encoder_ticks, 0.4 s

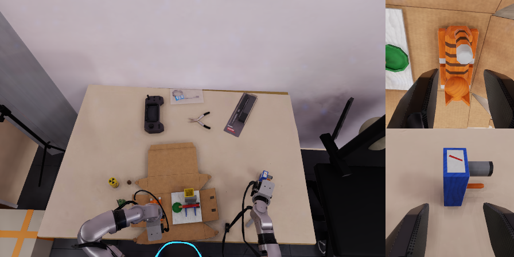R joints -29 -60 15 11 77 25 -28, 381 -331 57, 81 -28 -51, -32 -95 0, 45. L joints -104 73 -95 -30 6 -11 -69, 220 120 82, 10 3 -99, -21 98 1, 39. Camera 67 -23 1098, 48 1 -87, 5 -100 2
1719,1364,2220,2177,2920,2335,1726,45,865,2877,962,1704,2112,1925,1268,39

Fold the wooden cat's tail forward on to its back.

1719,1364,2220,2177,2920,2335,1726,46,863,2878,965,1684,2126,1952,1267,39
